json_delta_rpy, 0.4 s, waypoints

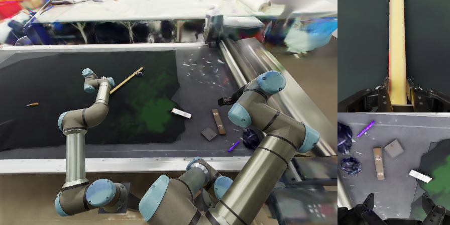R 374 -356 423, 48 2 -88, -2 100 1, 88. L 897 580 27, 22 -15 -96, -55 -84 0, 33. Camera -109 -38 974, 62 1 -78, -1 -100 -2

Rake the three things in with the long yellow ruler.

{"left": {"position": {"x": -6.1, "y": -9.9, "z": 4.0}, "rotation": {"roll": 0.0, "pitch": -0.2, "yaw": -9.7}, "grip": 0.00}}
